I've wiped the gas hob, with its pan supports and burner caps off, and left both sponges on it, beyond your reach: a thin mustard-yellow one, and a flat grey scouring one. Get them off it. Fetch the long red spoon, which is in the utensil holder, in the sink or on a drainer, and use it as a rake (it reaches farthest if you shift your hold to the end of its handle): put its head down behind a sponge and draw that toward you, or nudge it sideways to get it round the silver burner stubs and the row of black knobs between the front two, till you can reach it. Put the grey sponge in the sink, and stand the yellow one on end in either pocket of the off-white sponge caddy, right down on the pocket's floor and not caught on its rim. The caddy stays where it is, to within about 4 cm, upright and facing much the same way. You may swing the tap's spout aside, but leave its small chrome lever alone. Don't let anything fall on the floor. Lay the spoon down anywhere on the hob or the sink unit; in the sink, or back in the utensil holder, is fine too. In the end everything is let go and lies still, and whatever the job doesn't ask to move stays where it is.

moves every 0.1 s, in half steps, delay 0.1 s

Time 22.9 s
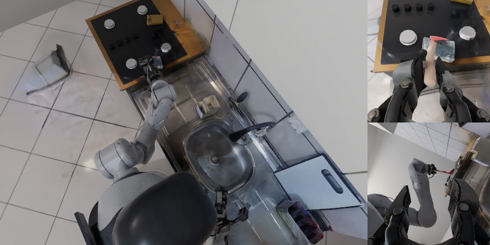C571 R544748251499464593533588534058e559718134 L459734400465539585592497540011e449758295

Le525500486
hold
hold
hold
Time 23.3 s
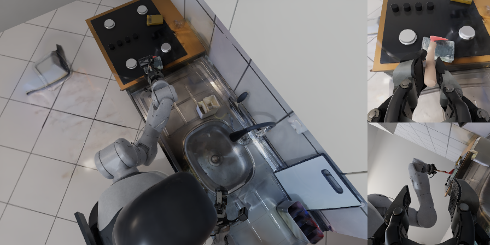C571 R544748251499464593533588534058e559718134 L460734400465539585592496540011e453757295

L497456508
L496410520
L491426546509502498490e556474541
L487474566510506496490e543484515
L487516569503506497490
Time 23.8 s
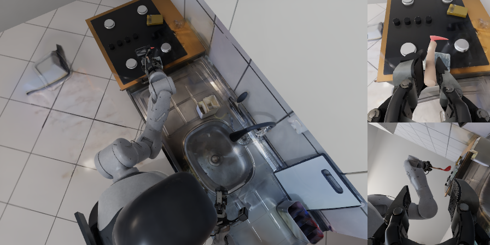C571 R544748251499464593533588534058e559718134 L459723408467537587593495537011e458754301

L487506545
L485504546503502500490
L487504560507506499490e508490520
L480508570506504500490e505488526
